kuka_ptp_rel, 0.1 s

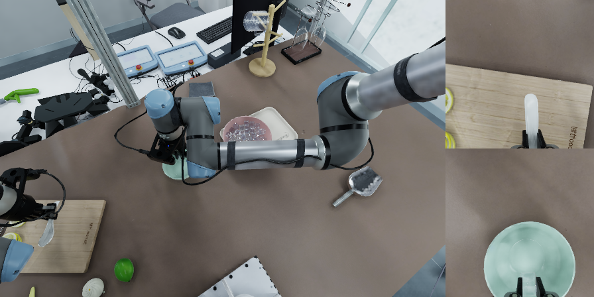R joints 39 -39 76 -90 116 -72, 549 -70 88, 0 1 -100, 74 67 0, 20. L joints -54 -113 -91 -98 -125 -25, 565 388 98, 0 0 -100, -38 -92 0, 14. Camera 153 -21 799, 42 -26 -87, -52 -85 0

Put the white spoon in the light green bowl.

R: PTP_REL {A1 -0.17, A2 0.04, A3 -0.76, A4 0.78, A5 -0.11, A6 0.15}
R: GRIP(0.2)
L: GRIP(0.0)
